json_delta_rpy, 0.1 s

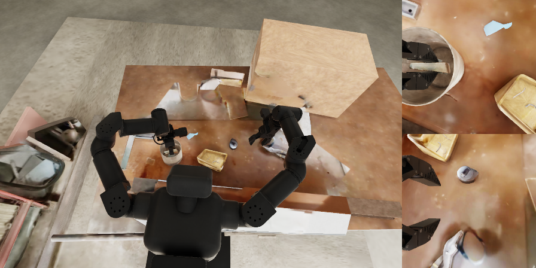R 495 -374 130, -2 16 -99, 14 -98 -16, 73. L 418 157 85, 0 1 -100, -95 -31 0, 20. Camera -150 -45 1297, 51 2 -86, 8 -100 2

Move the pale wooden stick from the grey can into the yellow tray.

{"right": {"grip": 0.69}, "left": {"position": {"x": -0.1, "y": -0.3, "z": 6.0}, "grip": 0.00}}
